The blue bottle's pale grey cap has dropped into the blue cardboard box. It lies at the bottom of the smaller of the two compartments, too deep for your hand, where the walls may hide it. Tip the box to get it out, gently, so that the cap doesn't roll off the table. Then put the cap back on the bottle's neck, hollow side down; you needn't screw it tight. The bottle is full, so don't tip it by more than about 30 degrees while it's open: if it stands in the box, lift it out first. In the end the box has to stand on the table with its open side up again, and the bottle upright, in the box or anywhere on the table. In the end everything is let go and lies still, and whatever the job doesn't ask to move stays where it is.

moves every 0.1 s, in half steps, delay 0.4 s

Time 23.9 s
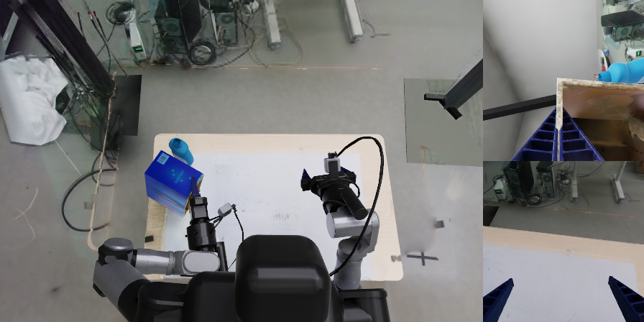C569 R560773350487559579599501516104e570768245 L455775343487503599482598495004e410746270

L513514493510500518497e519534453
L506520491506498519497
L511518494508500519497
L513518493508500517497
L513520493508500517497e526524470
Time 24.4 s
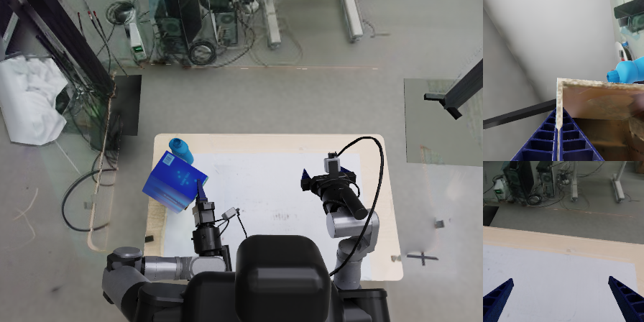C569 R560773350487559579599501516104e570768245 L459778341488492599465594503004e415754264

L515518493510500518497e527526464
L509526492508498519497
L509524494508498519497
L511524492508500519497
L515524493508500519497e535518482
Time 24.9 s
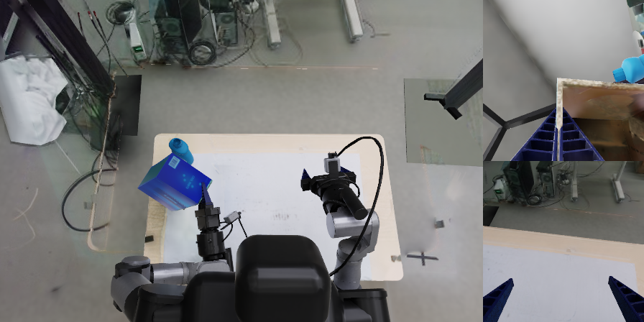C569 R560773350487559579599501516104e570768245 L463782339490482598451587511004e421759259

L513524493508500517497e538518478
L507526494505498513497
L505520497504500511497
L504510499504500507497
L504508499503500505497
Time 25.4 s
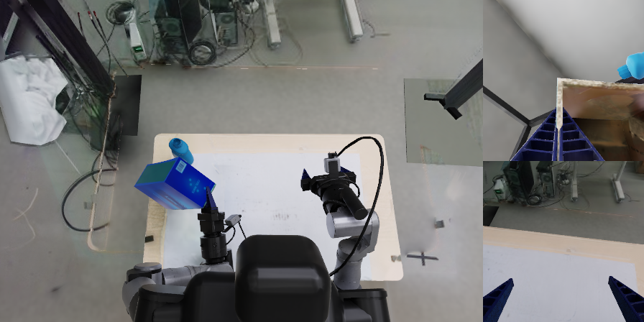C569 R560773350487559579599501516104e570768245 L466787337493473596438577517004e429764255

L507508496503500505497e519508486
L507510496504500507497e521508485
L500514498502498508497
L502512498504500507497
L504506499
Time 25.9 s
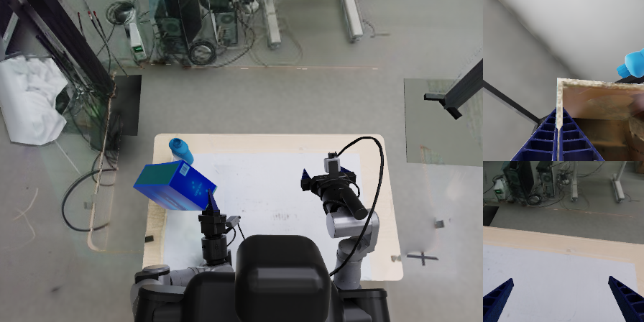C569 R560773350487559579599501516104e570768245 L467791336495469595433571520004e435766254

L504504499
hold
hold
hold
hold
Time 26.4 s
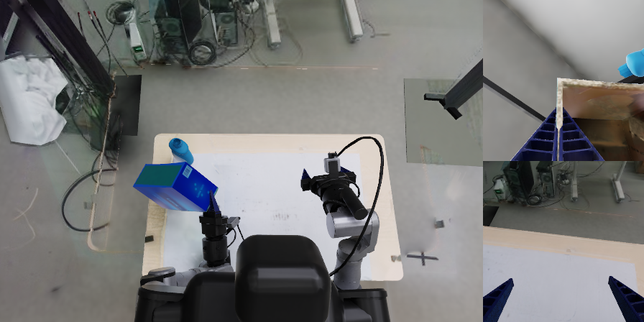C569 R560773350487559579599501516104e570768245 L468793336496466594430568521004e439767253

hold
hold
hold
hold
L489474506496500491497
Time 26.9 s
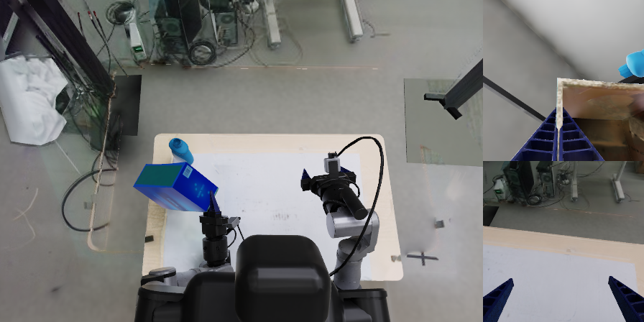C569 R560773350487559579599501516104e570768245 L468793336496466594429568521004e439767253

L478448513494498481497
L465420518491496469497
L462408522488498464497
L460410523487498460497
L465422520487498460497e445476483
L471440518487498460497e462482483
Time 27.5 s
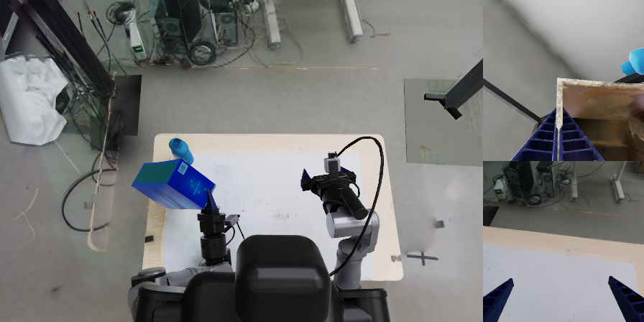C569 R560773350487559579599501516104e570768245 L465786338493470595435574518004e431765252

L471452516487498460497
L477466515488498462497
L481474514488498462497
L486478511488498462497
L492476510490498461497
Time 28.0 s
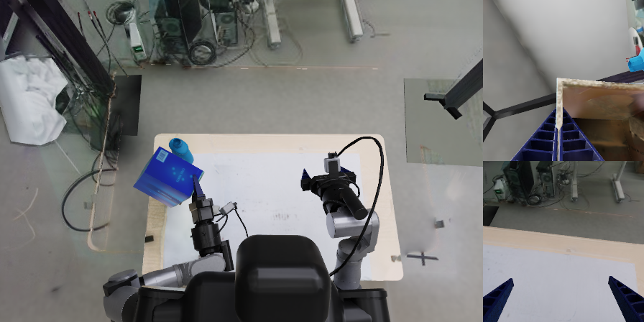C569 R560773350487559579599501516104e570768245 L456768343483486597464593507004e416759250

L497474507490498461497
L501472506488496462497
L507470503488496462497
L515466503490498461497
L520474500490498461497
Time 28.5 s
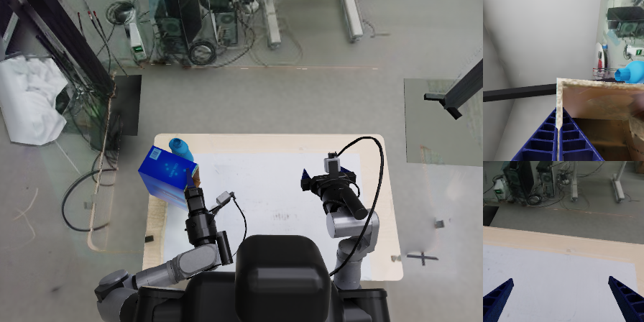C569 R560773350487559579599501516104e570768245 L452763346479505598498600495004e413757250

L524478499490498461497
L530490496490498461497
L534498495490498461497
L541514491488498462497e552528487
L543520491488498462497e557528478
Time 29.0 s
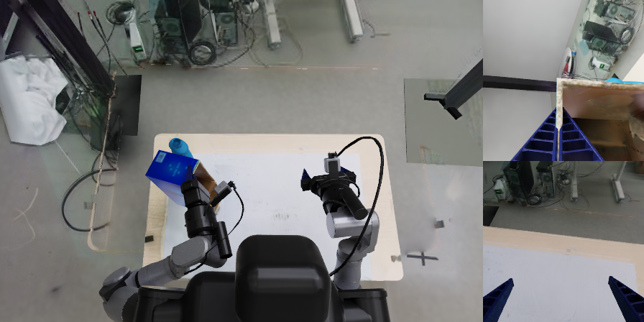C569 R560773350487559579599501516104e570768245 L455758346480524595532593483004e417759252

L548536486487498460497
L552540485488496462497
L554548485489498466497
L552550487489498468497
L540542487491500475497
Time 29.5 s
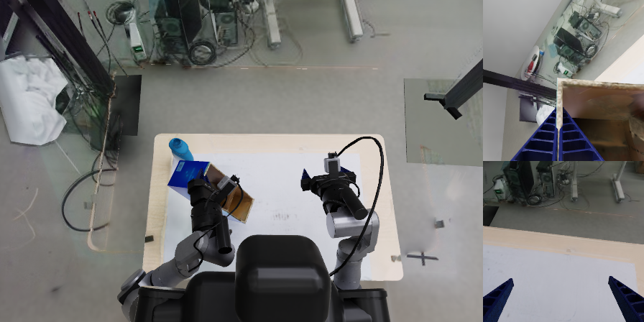C569 R560773350487559579599501516104e570768245 L465762344490540591562574475004e428764250

L540542487491500477497
L546548486491498475497e500500492
L548550486491500475497e495500497
L546546486493502477497
L546552484491500475497
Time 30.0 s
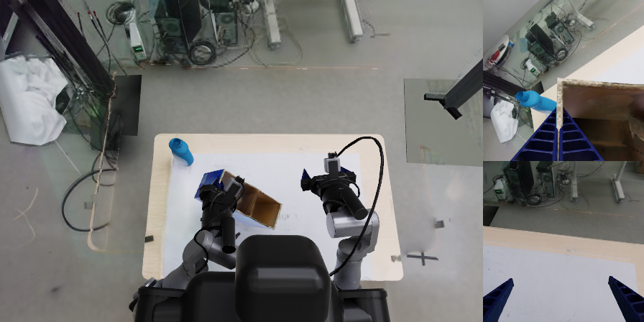C569 R560773350487559579599501516104e570768245 L477773341500549587581551471004e435767245

L550556483489498476497
L531534490495498487497e495498503
L529536490495500487497e485496507
L537546492494500483497
L546558486492500479497
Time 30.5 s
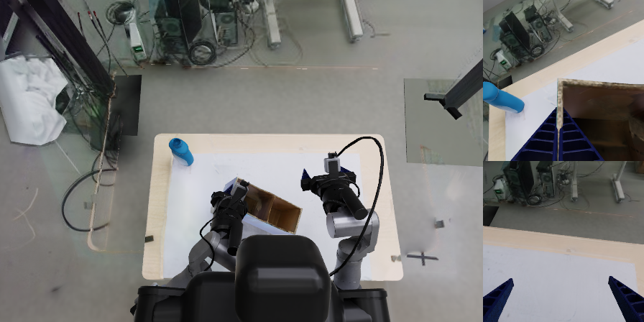C569 R560773350487559579599501516104e570768245 L489785338511555583591529469004e437768241

L530538488495500485497
L524536489495500487497e490498502
L527540492495500487497e489498508
L527540492496502491497
L523532493496500491497
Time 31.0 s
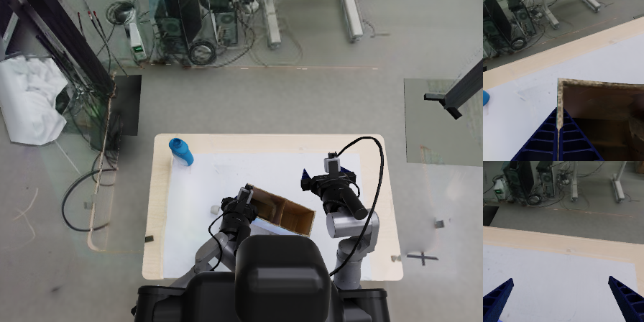C569 R560773350487559579599501516104e570768245 L498796335518557580594514469004e437768240

L517524494496500491497
L511520496e491498508
L505518497e488498513
L504514499
L506512499
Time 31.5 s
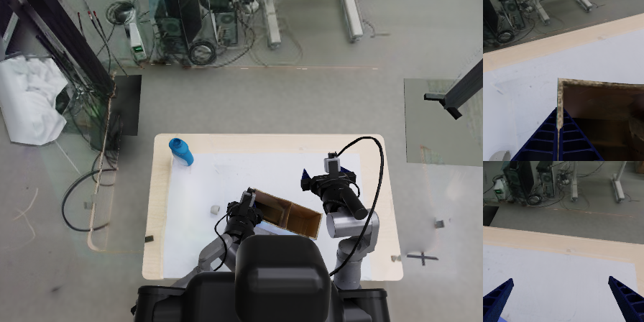C569 R560773350487559579599501516104e570768245 L504805333523558578595504469004e437768240

L504514497500500498497
L504514497
L503514495e490498510
L501514496e488496513
L500510498500502500527
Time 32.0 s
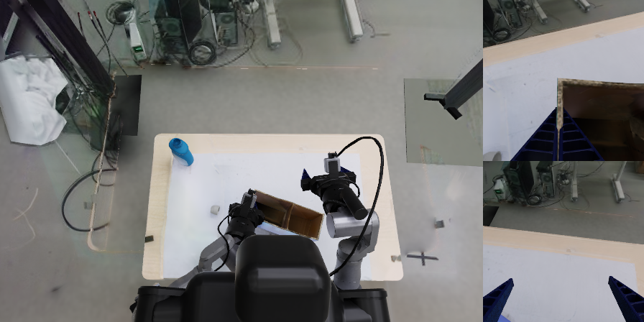C569 R560773350487559579599501516104e570768245 L505808333524557578595502469005e436767241

L500508498498502498526
L502502498498500498520
hold
hold
hold
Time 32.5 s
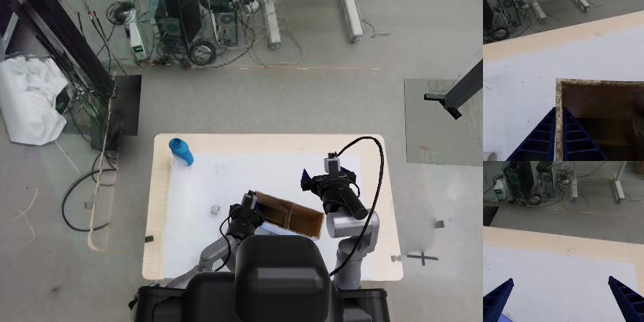C569 R560773350487559579599501516104e570768245 L506811333525557578595501469010e435767242

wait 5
L498476500
L496450501
L478446505496492501500
L462458506492486502500
L446488507488480501505
L436512507486476501505
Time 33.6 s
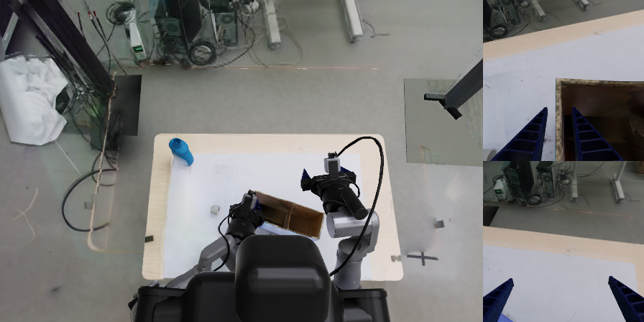C569 R560773350487559579599501516104e570768245 L506808332525558577595500469030e435767243

L446520503486480501500
L447522503486480501500e493496514
L437526503484476501500e492496518
L446520505488480502500
L446522503486478501507
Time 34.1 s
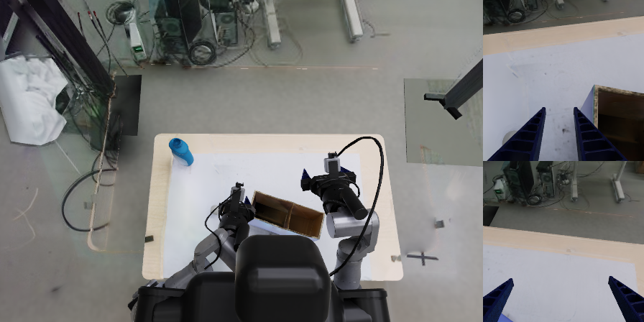C569 R560773350487559579599501516104e570768245 L494804334513566574599499484034e434767244

L438528499482472500507
L453518502488480501505
L458518496487480499505e493496518
L447524493481474498500e494496522
L439524490479470498506
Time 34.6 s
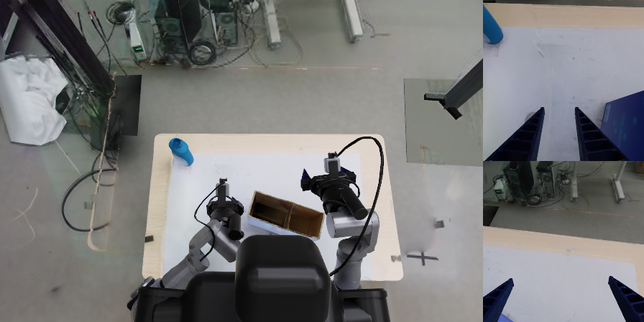C569 R560773350487559579599501516104e570768245 L480810334499576566600498504039e434767246

L444524487478468494500
L452522486480468494505
L456520487480468494500
L466520485480468492500e499496525
L468516486481468490500e494492528
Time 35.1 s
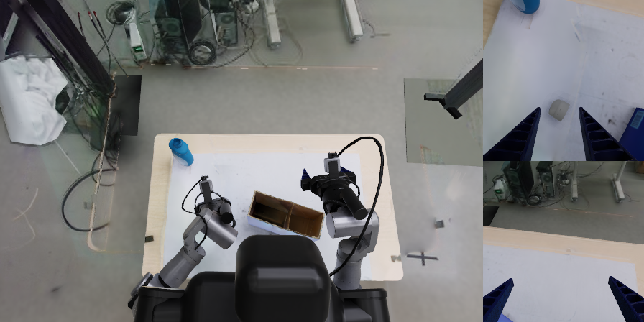C569 R560773350487559579599501516104e570768245 L467816331487585551596498527047e434766250

L473512487481470490505
L479512488481468490505
L490510490483468487505
L494510489485468487500e490490529
L499506494485468487500e483486534
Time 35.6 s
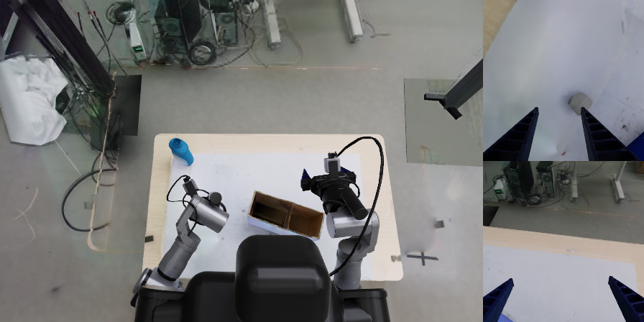C569 R560773350487559579599501516104e570768245 L458821327483594530585498553051e435766254

L496504499485470487500
L505500505487470484500
L509500506486468482500
L517498511488468482500e489484535
L517496513488468482500e481482535
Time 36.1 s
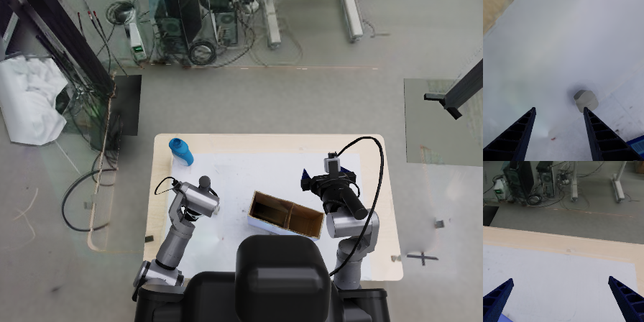C569 R560773350487559579599501516104e570768245 L456823324489599512566498575056e436764261

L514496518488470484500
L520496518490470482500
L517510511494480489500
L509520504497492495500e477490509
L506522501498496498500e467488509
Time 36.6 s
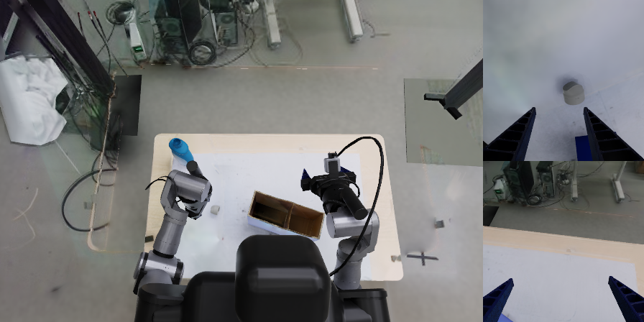C569 R560773350487559579599501516104e570768245 L460823327504600500542499591056e436762267

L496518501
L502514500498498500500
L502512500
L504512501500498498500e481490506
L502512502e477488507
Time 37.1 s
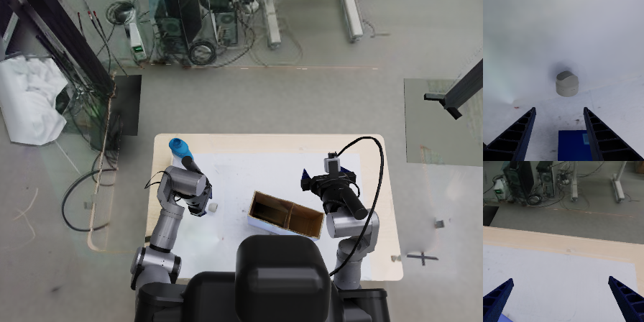C569 R560773350487559579599501516104e570768245 L463826329512599497530499595056e434760271

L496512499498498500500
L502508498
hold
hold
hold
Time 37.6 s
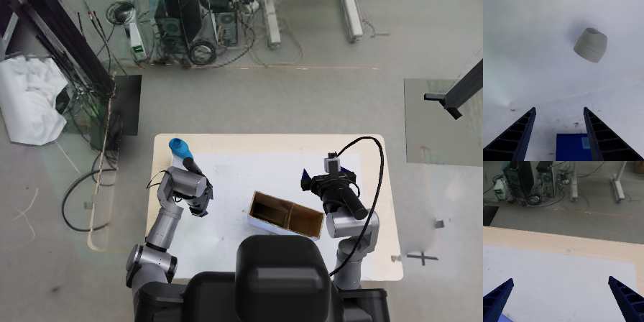C569 R560773350487559579599501516104e570768245 L464829329513599496529500596056e431758271

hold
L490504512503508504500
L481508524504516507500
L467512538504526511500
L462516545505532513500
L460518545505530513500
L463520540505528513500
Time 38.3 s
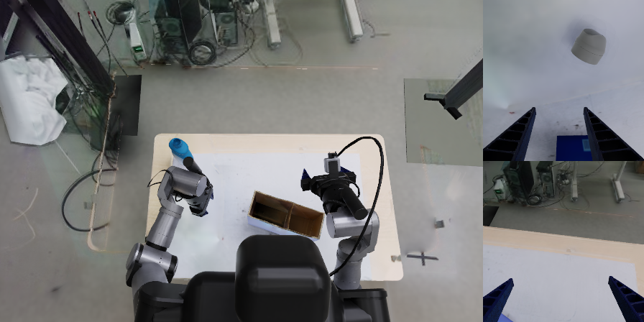C569 R560773350487559579599501516104e570768245 L463830330512599496532499595056e431757273

L474512524504516509500
L484520512501508504500
L488528509501506504500
L491528504501504504500
L496524503
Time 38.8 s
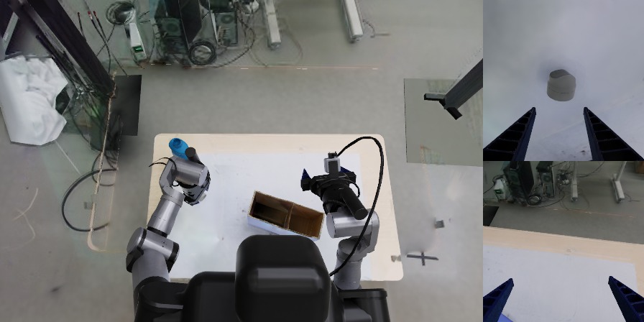C569 R560773350487559579599501516104e570768245 L455834341502600499555499584056e433752282

L496520501
L498516498
L498514498
L500512498
L498512500
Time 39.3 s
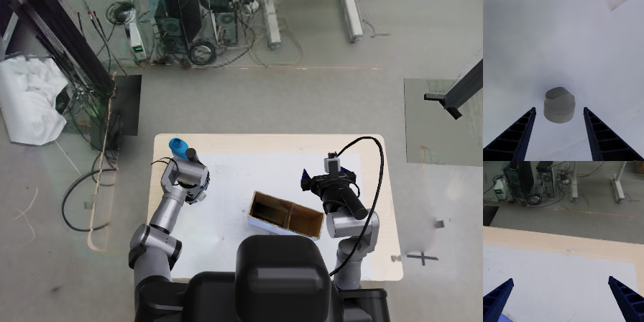C569 R560773350487559579599501516104e570768245 L453840342500600501558499581056e435751284

L498512500
L498512500
L498506498498502500460
L498502498498502500460
L500500500500500500460
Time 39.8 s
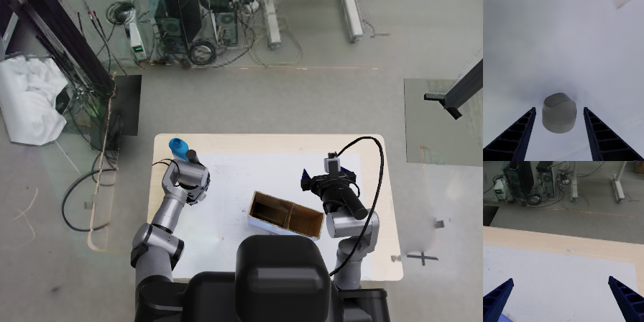C569 R560773350487559579599501516104e570768245 L453843342500600500558500582056e437751284

L500500500500500500464
L500500500500500500464
L500500500500500500464
hold
hold
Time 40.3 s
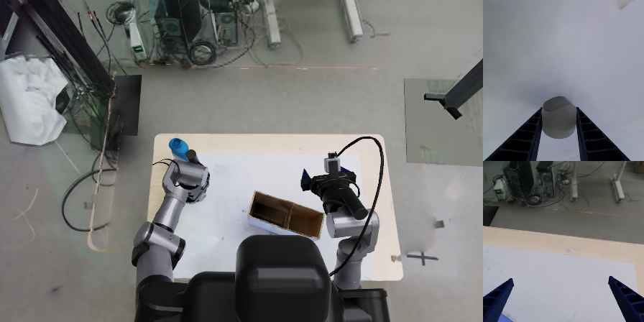C569 R560773350487559579599501516104e570768245 L453844342500600500558500581037e437751285

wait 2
L500476500502500502490
L498452500503502504490
L489446508510510510490
L488452513516514517490
L488462511521516522490
L486466513523518524490
L486468511521520524490
L486468513521520524490
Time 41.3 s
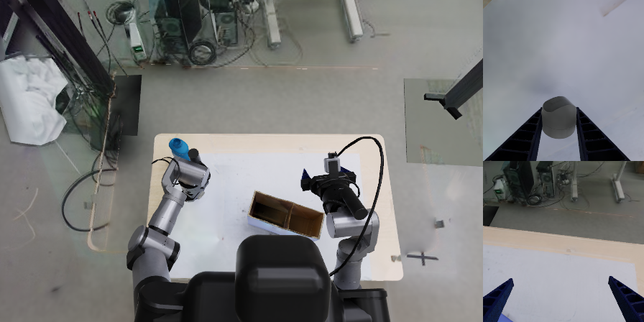C569 R560773350487559579599501516104e570768245 L452835343495600505561499579037e433752282

L486468513523518524490
L486468511525518521490
L488468511524520519490
L488468511524520519490
L488468511526518519490
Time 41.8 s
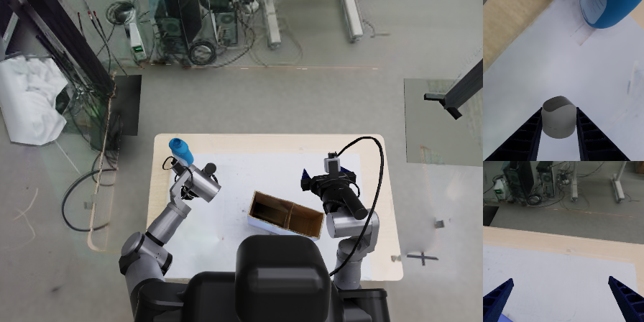C569 R560773350487559579599501516104e570768245 L448826347476593527573499568037e428754276

L488470511528518519490
L488470509528518517490
L488470509526518517490
L488470511528518517490
L488470511528520515490
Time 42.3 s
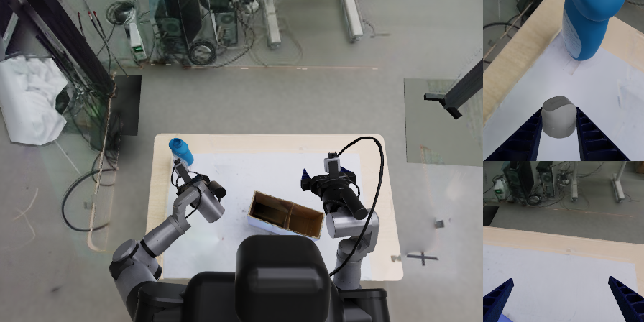C569 R560773350487559579599501516104e570768245 L445817351467578553584499555037e421754270

L487472507527520513490
L488470509529518512490e473498461
L487472507529518512490e477498460
L485472507529518510490
L483474508529518510490
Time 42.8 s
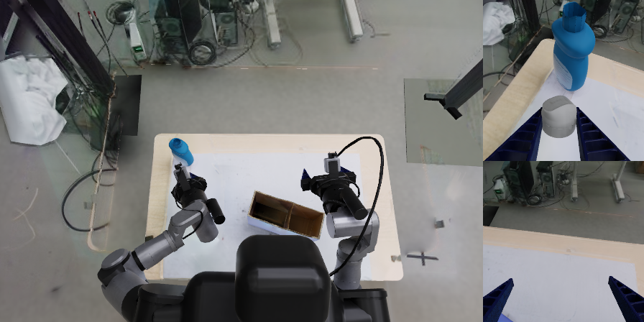C569 R560773350487559579599501516104e570768245 L441809355468556576592499540037e414753263

L484474510531516510490
L483474508530516508490
L483474508528518508490
L481476508528518508490
L482476510530518508490
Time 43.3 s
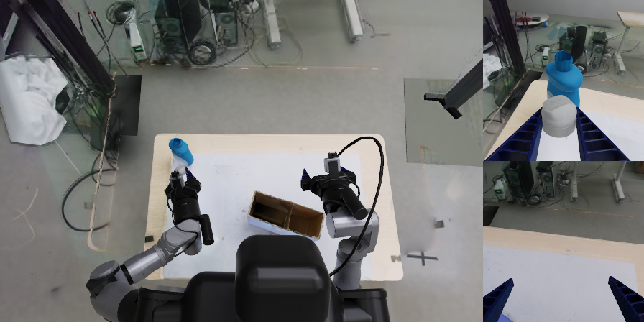C569 R560773350487559579599501516104e570768245 L439800358477531592597498525037e408752255

L487490505516510507490
L492502500
hold
hold
hold
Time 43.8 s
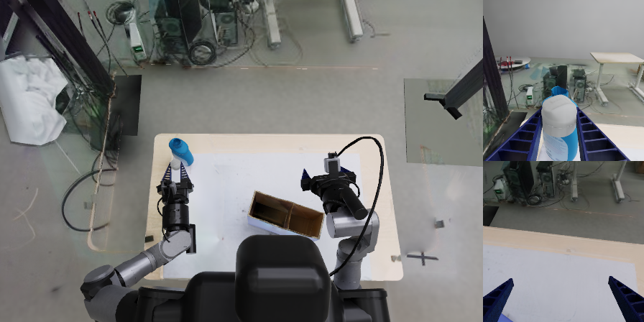C569 R560773350487559579599501516104e570768245 L436791361492501600600498508037e405750252

hold
L499502523
L495502546
L493500565
L493500573
L494498560
L494500558
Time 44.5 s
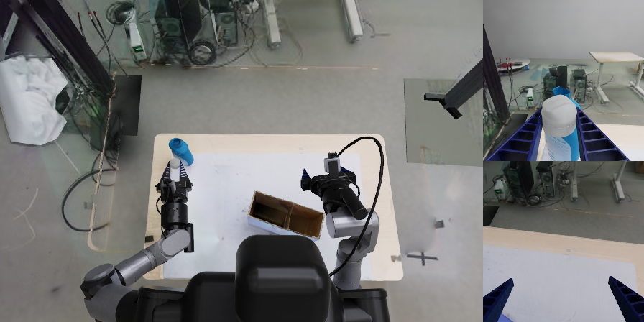C569 R560773350487559579599501516104e570768245 L435792364493501600600500507037e405750254

L494504558
L493500555
L494500530
L497508515
L498520511
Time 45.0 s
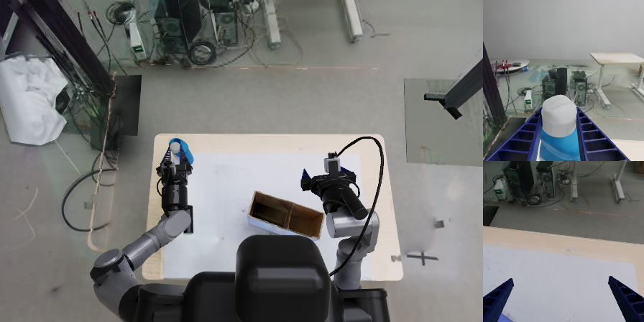C569 R560773350487559579599501516104e570768245 L434793380493501600600500507037e411751264

L500524508
L498522502
L500520500
L500510500
L500508500
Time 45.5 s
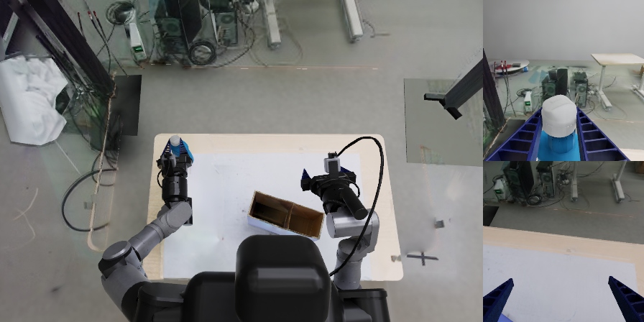C569 R560773350487559579599501516104e570768245 L433794386493500600600500507037e415751269

L498510500
L500514500
L498512500
L502514500
L500514498
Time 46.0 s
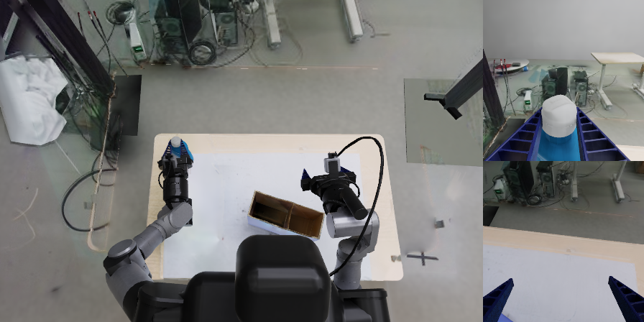C569 R560773350487559579599501516104e570768245 L433798386493500600600500507037e418753270

L499514496
L499512494
L499512494
L499514494
L499514494
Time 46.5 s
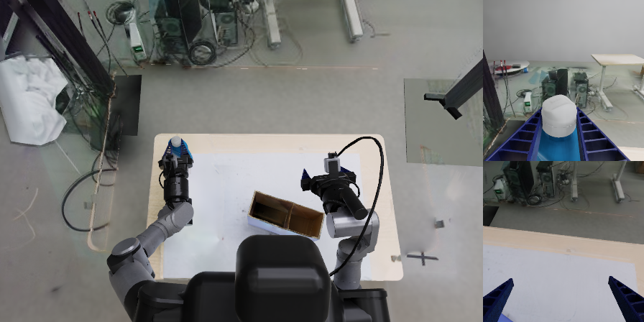C569 R560773350487559579599501516104e570768245 L433799387493499600600500507037e420753271

L499512494
hold
hold
hold
hold
hold
